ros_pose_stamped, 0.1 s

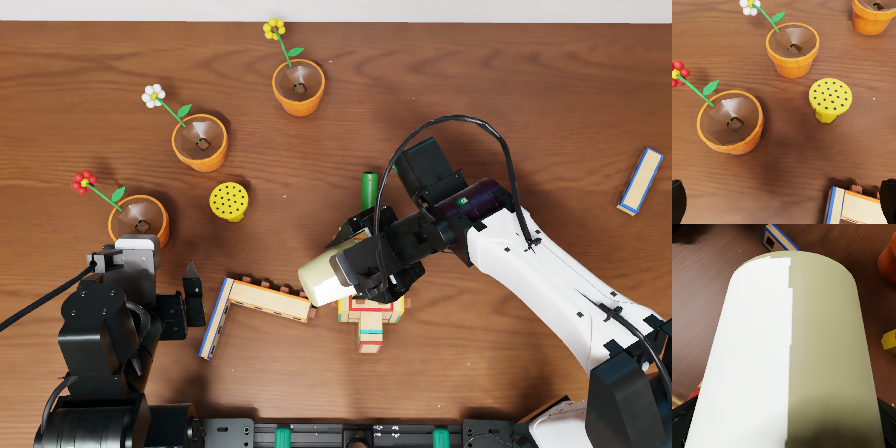R 230 16 151, -17 70 -69, 83 47 28, 74. L 208 260 217, 81 5 -59, 3 -100 -4, 89. Camera 24 31 901, 34 0 -94, 0 -100 0
right_pose: {position: {x: 0.2298, y: 0.0159, z: 0.1510}, orientation: {x: -0.416, y: -0.820, z: -0.300, w: 0.253}}
right_gripper: {position: 0.0738}
left_pose: {position: {x: 0.2082, y: 0.2596, z: 0.2171}, orientation: {x: -0.892, y: -0.005, z: -0.452, w: 0.027}}
left_gripper: {position: 0.0895}

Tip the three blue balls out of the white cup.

right_pose: {position: {x: 0.2258, y: 0.0181, z: 0.1521}, orientation: {x: -0.401, y: -0.792, z: -0.329, w: 0.322}}
right_gripper: {position: 0.0331}
left_pose: {position: {x: 0.2081, y: 0.2547, z: 0.2269}, orientation: {x: -0.886, y: -0.012, z: -0.464, w: 0.005}}
left_gripper: {position: 0.0904}
